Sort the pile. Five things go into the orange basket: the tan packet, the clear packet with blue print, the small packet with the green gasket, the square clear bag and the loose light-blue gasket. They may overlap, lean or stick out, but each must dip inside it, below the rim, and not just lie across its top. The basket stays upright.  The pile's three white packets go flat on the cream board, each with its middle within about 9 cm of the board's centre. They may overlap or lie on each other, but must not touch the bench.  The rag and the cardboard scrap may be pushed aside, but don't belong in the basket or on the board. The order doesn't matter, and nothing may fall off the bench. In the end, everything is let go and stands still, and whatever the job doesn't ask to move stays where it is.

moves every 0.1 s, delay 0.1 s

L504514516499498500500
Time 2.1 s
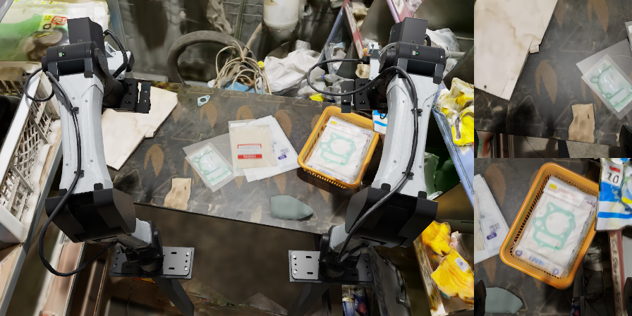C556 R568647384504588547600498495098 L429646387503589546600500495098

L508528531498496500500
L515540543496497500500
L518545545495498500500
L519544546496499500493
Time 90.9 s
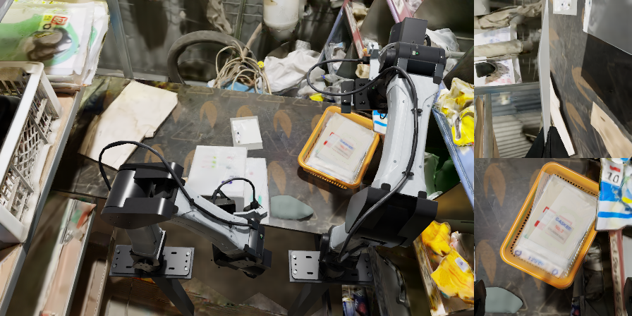C556 R568647384504588547600498495098 L481688354485533593505594467002

L495489513501501504499
L499498506502503509499
L500499505503502508499
L499499505503501506499
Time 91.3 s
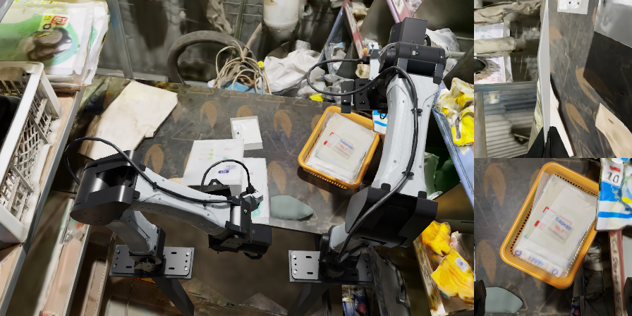C556 R568647384504588547600498495098 L479684358485537592509593464002

L500499505504501504499
L500500504503501504499
L500500503503500503499
L499501502502500503499
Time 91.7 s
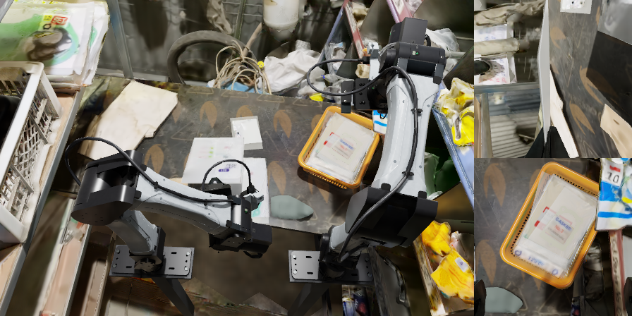C556 R568647384504588547600498495098 L479684359484535592506594466002

hold
hold
hold
hold
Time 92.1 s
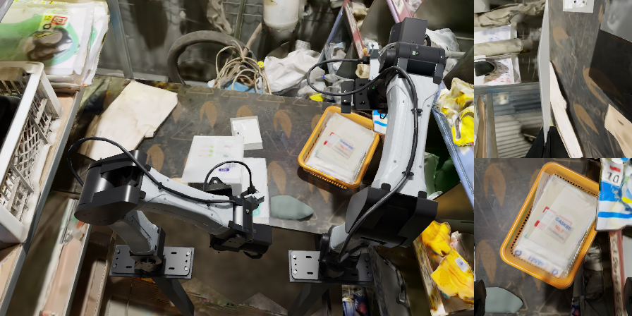C556 R568647384504588547600498495098 L479684359484533593504594467002

hold
L489501512498503511499
L478500524496507524499
L469499531494508527499
L468499531493509528499
L469504533492510524499
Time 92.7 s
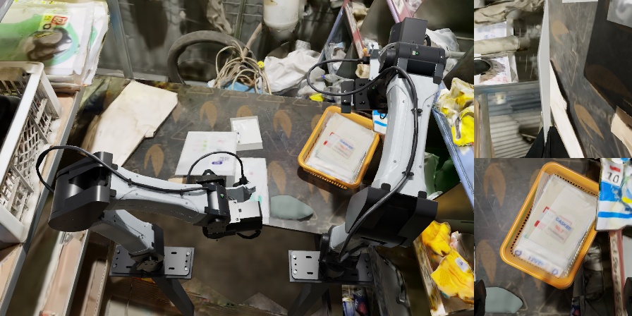C556 R568647384504588547600498495098 L473686367483534592504594466002

L470510534490511521499
L471512538490513515499
L474514540490516511499
L474514543491517508499
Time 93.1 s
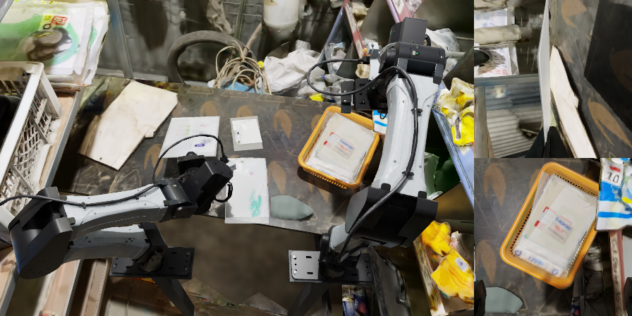C556 R568647384504588547600498495098 L460686382479534592505594466002

L474513547493516503499
L470511549495514500499
L467512549496513499499
L461511547496511499499
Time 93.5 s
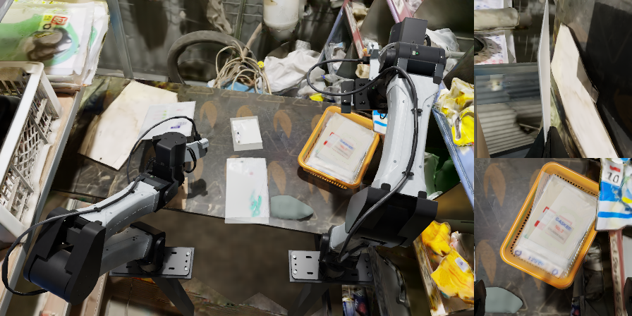C556 R568647384504588547600498495098 L441688398475535590508594465002

L457505547498509499499
L454492551502507498499
L450486553505506499499
L458496545505505499499
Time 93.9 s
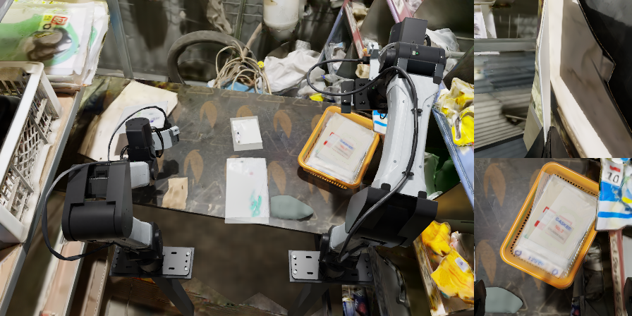C556 R568647384504588547600498495098 L419695411469542585512591460002

L467507538504504500499
L486515526503504500499
L496516519503504500499
L503512515500505499499
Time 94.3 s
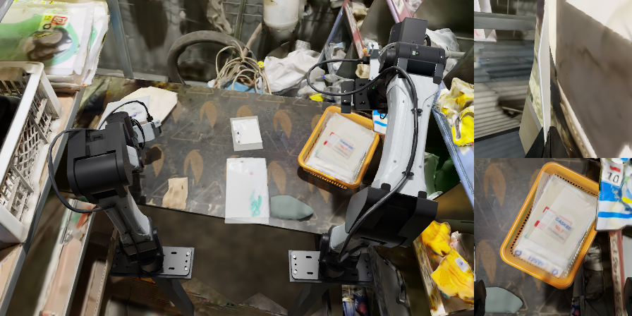C556 R568647384504588547600498495098 L405701419465540585514592463002

L504515513496505498499
L505517512493505496519
L506523511491505495519
L505521511492505495540
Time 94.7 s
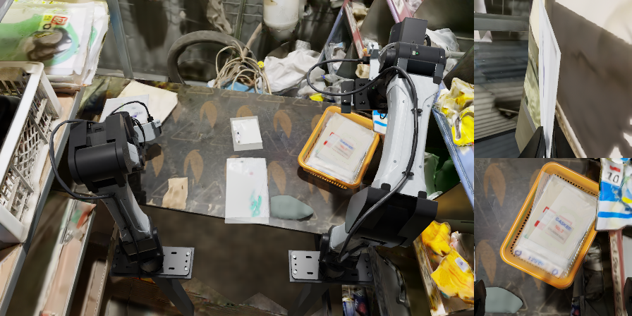C556 R568647384504588547600498495098 L405707421465545582516589458013

L503506518497505497540
L503496518501505498526
L505493516503505498507
L505492513503505498500
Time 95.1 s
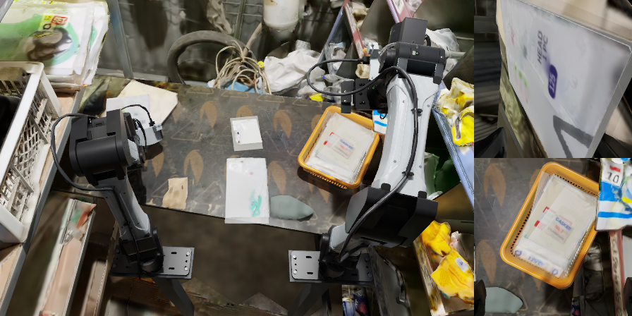C556 R568647384504588547600498495098 L404713421466553578518585450059

L506492513503505498500
L506492513503505498500
L506492513503505498500
L505494510503505498500
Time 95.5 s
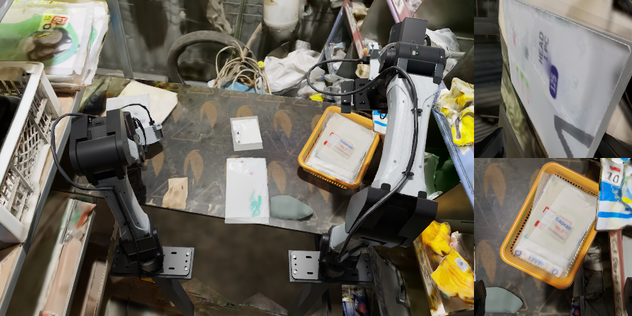C556 R568647384504588547600498495098 L405712423467552579518585451060

L504496506502504499500
L502498503
L501498502
L500498501
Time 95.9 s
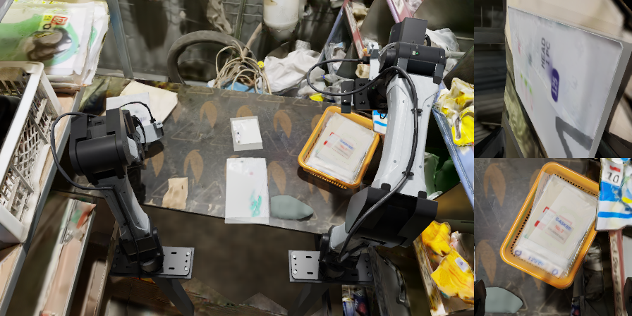C556 R568647384504588547600498495098 L406712424471552581517586451060

hold
L499498500
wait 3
L502498490
L506497480
L510497469
